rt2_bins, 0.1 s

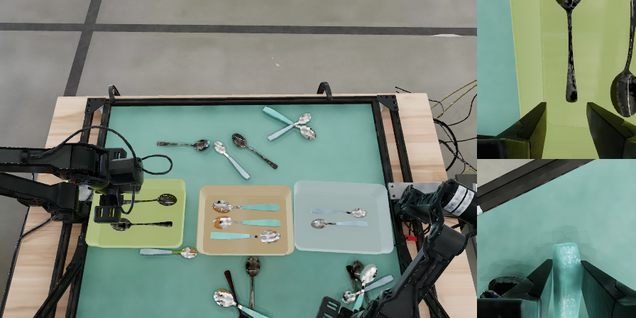R -297 -264 41, -8 4 -100, 43 90 0, 20. L 36 319 101, 12 -2 -99, -99 0 -12, 30. Camera -290 -16 1016, 42 2 -91, 0 -100 -2

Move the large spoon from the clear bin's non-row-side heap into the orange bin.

0 128 128 133 128 128 128 255 128 128 128 128 128 128 158
